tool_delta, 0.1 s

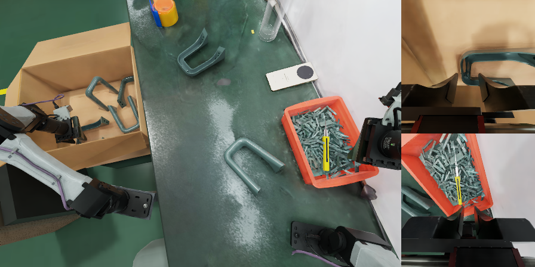R 355 484 82, 8 94 33, 98 -2 -19, 26. L -641 783 225, -2 99 13, 97 -1 23, 55. Camera 610, -8 95 29, 100 8 0

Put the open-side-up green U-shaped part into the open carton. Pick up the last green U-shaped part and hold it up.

R504498494501503499501 L500503487500500500501
